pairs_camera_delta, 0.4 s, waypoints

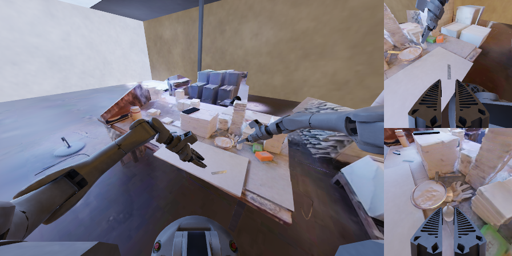R 367 103 888, -34 37 86, 86 -24 44, 36. L 61 191 657, 69 57 46, 15 50 -85, 43. Base. Camera 610, 0 -86 -51

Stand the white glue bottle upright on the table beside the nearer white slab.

R: position x=+4 y=-13 z=-8 rotation rx=+0.2 ry=+0.8 rz=-0.1 grip=-5 | L: position x=-1 y=-1 z=-3 grip=+1 | base forward=-1 left=+0 turn_left=+0.0
